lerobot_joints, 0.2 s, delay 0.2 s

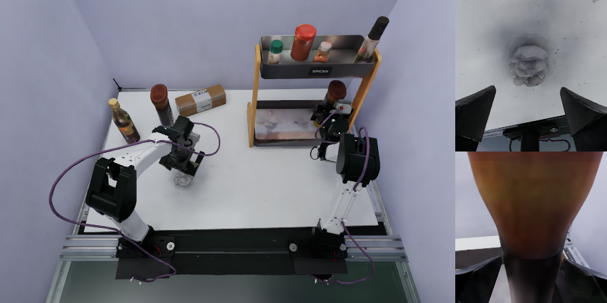R joints -13 122 55 71 -4 0, 549 -411 124, 98 -14 10, -14 -99 1, 85. L joints -23 95 66 -51 1 1, 273 195 66, 18 -7 -98, -38 -93 -1, 95. Camera -161 19 949, 51 0 -86, 0 -100 0
{"right_j1.pos": -12.6, "right_j2.pos": 121.9, "right_j3.pos": 55.4, "right_j4.pos": 70.6, "right_j5.pos": -4.2, "right_j6.pos": 0.3, "right_grip.pos": 89, "left_j1.pos": -23.3, "left_j2.pos": 95.0, "left_j3.pos": 65.7, "left_j4.pos": -50.9, "left_j5.pos": 0.6, "left_j6.pos": 0.7, "left_grip.pos": 99}

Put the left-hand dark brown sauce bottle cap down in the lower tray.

{"right_j1.pos": -13.7, "right_j2.pos": 109.1, "right_j3.pos": 45.8, "right_j4.pos": 60.3, "right_j5.pos": -7.3, "right_j6.pos": 0.1, "right_grip.pos": 100, "left_j1.pos": -20.9, "left_j2.pos": 87.7, "left_j3.pos": 63.4, "left_j4.pos": -41.9, "left_j5.pos": -0.5, "left_j6.pos": 0.9, "left_grip.pos": 100}
